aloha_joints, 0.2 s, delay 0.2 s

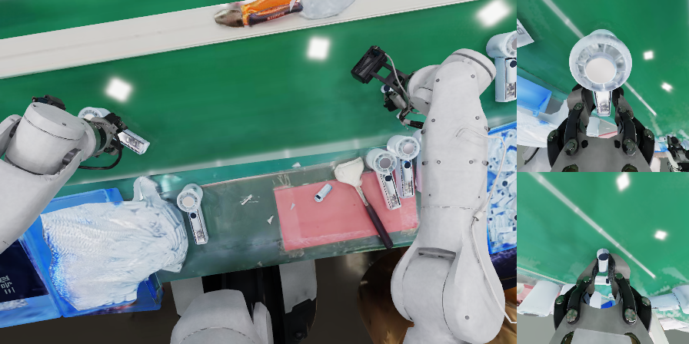R joints -22 -59 32 -20 -56 -51 54, 506 -462 8, 3 -1 -100, 71 -71 3, 16. L joints -7 -79 51 -56 -111 47 -11, 491 180 47, -1 1 -100, 77 -64 -1, 31. Camera 506 -143 759, -20 2 -98, -12 -99 0
[-0.130, -1.373, 0.885, -0.981, -1.945, 0.817, -0.198, 0.26, -0.392, -1.038, 0.560, -0.347, -0.977, -0.889, 0.935, 0.13]

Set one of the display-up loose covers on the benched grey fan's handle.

[-0.374, -1.314, 0.862, -1.348, -2.128, 0.844, 0.013, 0.16, -0.392, -1.038, 0.560, -0.347, -0.977, -0.889, 0.935, 0.07]
